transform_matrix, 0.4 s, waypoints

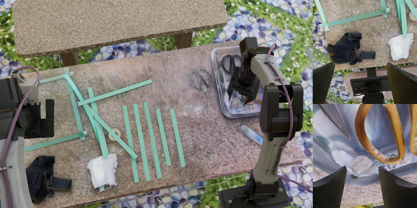R 347 -357 33, 0 -1 -100, -57 -82 0, 52. L 282 311 277, 41 -5 -91, -18 -98 -3, 83. Camera -106 49 1212, 39 -8 -92, -21 -98 0
right matrix: 0.825 -0.565 0.005 0.347 -0.565 -0.825 -0.008 -0.357 0.008 0.004 -1.000 0.033; gripper: 0.052
left matrix: 0.893 -0.177 0.415 0.282 -0.173 -0.984 -0.048 0.311 0.417 -0.029 -0.909 0.277; gripper: 0.083

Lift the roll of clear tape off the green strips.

right matrix: 0.820 -0.572 0.028 0.347 -0.572 -0.816 0.084 -0.342 -0.025 -0.085 -0.996 0.085
left matrix: 0.776 -0.584 0.238 0.291 -0.574 -0.811 -0.115 0.203 0.260 -0.047 -0.964 0.187; gripper: 0.075
